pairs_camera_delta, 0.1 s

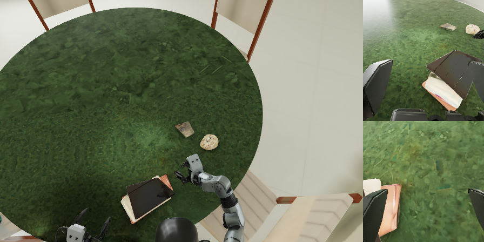R 13 211 1036, -53 -15 83, 84 -25 49, 82. L -290 326 811, 32 -67 67, 94 28 -18, 82. Camera 1096, 1 -49 -87

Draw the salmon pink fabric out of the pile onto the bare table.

R: position x=+0 y=+0 z=-3 rotation rx=-3.4 ry=+1.9 rz=+0.0
